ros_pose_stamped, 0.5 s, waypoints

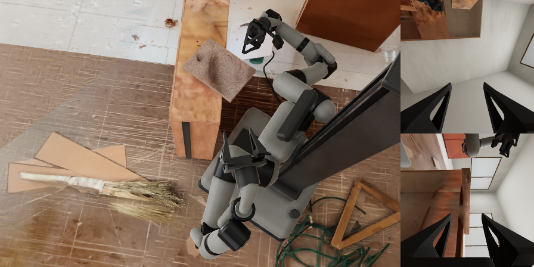R 286 -234 617, 5 100 1, 0 -1 100, 61. L 106 176 912, 69 -72 7, 72 69 2, 64. Camera 42 448 1743, 17 -25 -95, -83 -55 0
right_pose: {position: {x: 0.2858, y: -0.2340, z: 0.6168}, orientation: {x: 0.019, y: 0.705, z: 0.709, w: 0.018}}
right_gripper: {position: 0.0613}
left_pose: {position: {x: 0.1062, y: 0.1760, z: 0.9118}, orientation: {x: 0.274, y: 0.624, z: -0.280, w: 0.676}}
left_gripper: {position: 0.0639}

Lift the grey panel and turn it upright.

right_pose: {position: {x: 0.2885, y: -0.1484, z: 0.6150}, orientation: {x: 0.018, y: 0.705, z: 0.709, w: 0.016}}
right_gripper: {position: 0.0620}
left_pose: {position: {x: 0.1061, y: 0.1760, z: 0.9119}, orientation: {x: 0.274, y: 0.624, z: -0.280, w: 0.676}}
left_gripper: {position: 0.0647}
